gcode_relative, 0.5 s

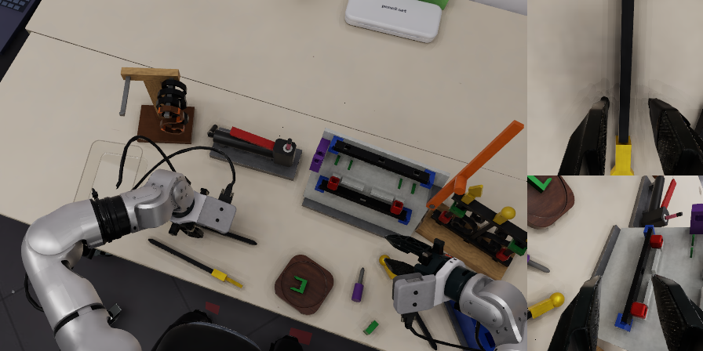R 298 -169 151, 29 77 -57, 64 28 71, 38. L 268 151 21, 0 -25 -97, -100 -2 1, 30. Camera 75 -34 922, 34 12 -93, 32 -95 0

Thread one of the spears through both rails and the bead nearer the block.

T1 G91 G1 X0.0 Y0.0 Z0.0 A0.0 B0.0 C0.0 S39.1
T2 G91 G1 X-1.6 Y-1.5 Z-5.2 A-0.6 B0.8 C0.2 S0.0
